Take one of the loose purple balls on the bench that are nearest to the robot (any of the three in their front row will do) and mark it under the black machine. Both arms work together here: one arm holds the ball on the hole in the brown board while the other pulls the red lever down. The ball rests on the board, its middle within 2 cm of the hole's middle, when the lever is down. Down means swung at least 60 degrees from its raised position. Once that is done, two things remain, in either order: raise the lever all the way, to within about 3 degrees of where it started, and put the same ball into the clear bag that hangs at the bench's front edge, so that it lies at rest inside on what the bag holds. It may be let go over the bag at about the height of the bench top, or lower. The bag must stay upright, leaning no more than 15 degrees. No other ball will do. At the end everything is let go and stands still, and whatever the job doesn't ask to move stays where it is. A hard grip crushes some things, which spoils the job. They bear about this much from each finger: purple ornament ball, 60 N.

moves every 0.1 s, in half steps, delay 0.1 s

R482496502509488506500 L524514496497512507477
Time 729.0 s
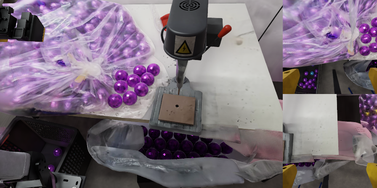C553 R593569327509588547599498484094 L417571353509587549599498486095

R463494503518476512500 L546528490495522511477
R449490504526466516500 L566542486494532516487
R442482504532460519500 L569540487496534519500
R452478508527466515500 L546522493501524516500
R450480512529466517500 L544522497504524517500
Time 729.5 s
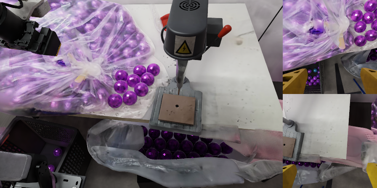C553 R586569326493582556600508500094 L430580350511592539594503466072

R447482515529464517500 L547530497502526518500
R454486507525468515500 L540528499503524515500
R451478507527466515500 L545530498501526516500
R448476509531464517500 L547536502501528516500
R454482507527470515500 L541534503501524516500
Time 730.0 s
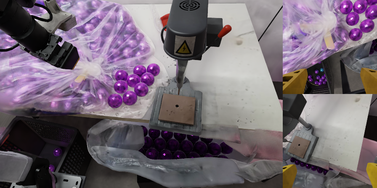C553 R579568328477575563597515517094 L438585348509593535587510451072

R451482507529468517500 L547544504499528516500
R447478507531464517500 L548548506498528518500
R454478507527468515500 L539542507499524516500
R451478507530466516500 L543548507499528516500
R447478507533464516500 L543552509499530516500
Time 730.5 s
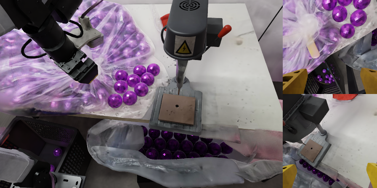C553 R571567330457562566590521538094 L449596346506595529573516433072

R455480505527468515500 L536546509500526514500
R450478505530466516500 L540554509499528516500
R447476507531464517500 L538560510497530517500
R452482504527468515500 L533550509497526514500
R447478505529466517500 L531560513499530516500
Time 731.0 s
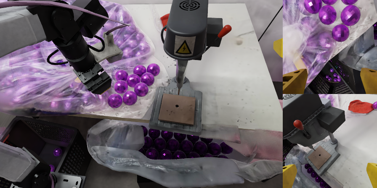C553 R565567331443549565581523554094 L457606346502597525559519421072

R446476506531464517500 L529562514499532516500
R452480504529468517500 L525556512497528514500
R455482505527468515500 L520556515500520510500
R459480504527470515500 L513548515502512506500
R461482503525472515500 L510546515502508503500
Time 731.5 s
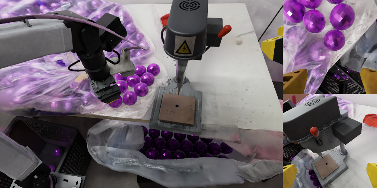C553 R558566333428534560568520570094 L461618348498598522543520412072

R466486504519476514500 L512540514502506503500
R474488501515480511500 L510530510
R475490503512480511500 L508524509
R476494500512482511500 L505522507
R474496501511480512500 L503524508
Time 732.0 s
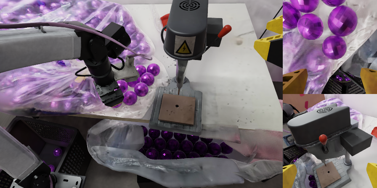C553 R554565334421526555560516578094 L463624349498597522542521412072

R474496501511482512500 L502524506
R475492503511482512500 L502524506
R476492500511482512500 L499524506
R482492498508484509500 L499518506
R486494497505488507500 L498512504
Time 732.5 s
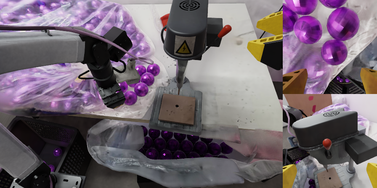C553 R551565336415518550552513584094 L463628350498597522541521411072

R489494495502492506500 L499508503
R490494492501494504500 L498506501
R490496492501494504500 L497506499
R490498492499494503500 L496506501
R492498491498494504500 L496506501
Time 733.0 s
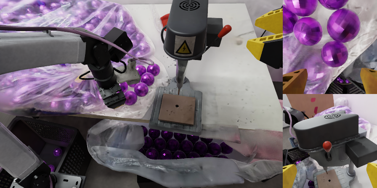C553 R551565336415517549551512585094 L464628351498597523541522411072

R492498491498494504500 L496506501
R492498491498494504500 L497506499
R492498491498494504500 L497506499
R492498491498494504500 L497506499
R492498491498494504500 L497506499
R492498491498494504500 L497506499
R493498493 L497504499
R494500495 L497506499
R498500497 L497506499
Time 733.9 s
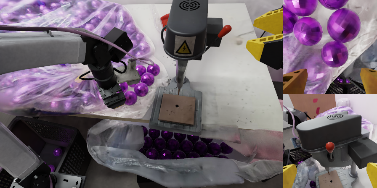C553 R550565335413516547549513586094 L464628351498597523541522411072

L497504499
L497504499
L497504499
L497504499
L496504498
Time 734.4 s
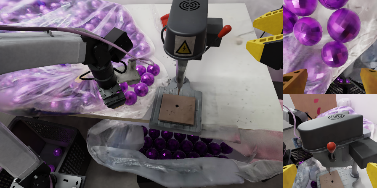C553 R550565335413516547549514586094 L464628351498597523541522411072

L497504499
L497504499
L499504498
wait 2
R487502506500500500460 L497516499
R474504515500500500460 L496532501
R461506522502502499473 L495546503
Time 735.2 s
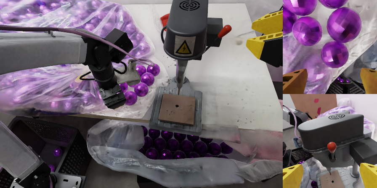C553 R548565335412515545547514587066 L463629350497597523541522411072

R462512529502506499493 L498548508
R478506528502508499500 L502532513
R483502529503510498500 L504526517505500497500
R486500529503510498500 L502522518504500495500
R482506527502510499500 L502522513
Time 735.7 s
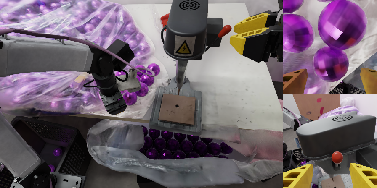C553 R541566337411515543545514588049 L463638351496598522540521411072

R485510525500510500500 L501522512
R490510524500510500500 L501518509
R490508524502508499500 L503518508
R493506522502508499500 L502514506
R492506520501508497500 L502514506
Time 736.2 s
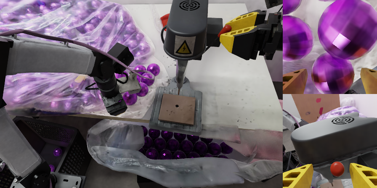C553 R537567340411515543545514588049 L462642352497597522540522411072

R491506518502508499500 L502514506
R494504516502508499500 L501512504
R499502516502508499500 L499508503
R504504512502508499500 L501504502
R504504512502508499500
